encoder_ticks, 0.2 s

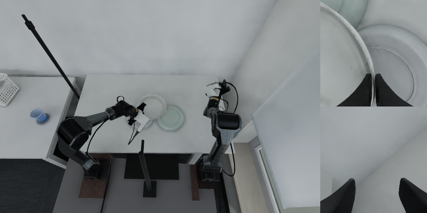R joints -4 103 -41 21 -60 -57, 455 -400 200, 92 -39 1, -28 -63 73, 49. L joints -40 93 -56 -4 32 90, 287 62 87, 34 -25 -91, -72 55 -42, 3. Camera -190 -47 964, 53 0 -85, 2 -100 1
2004,3223,1586,2289,1367,1395,49,1592,3101,1412,2005,2416,3070,3

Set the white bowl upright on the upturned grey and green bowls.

2004,3223,1586,2289,1367,1395,50,1553,3119,1426,1998,2436,3068,0
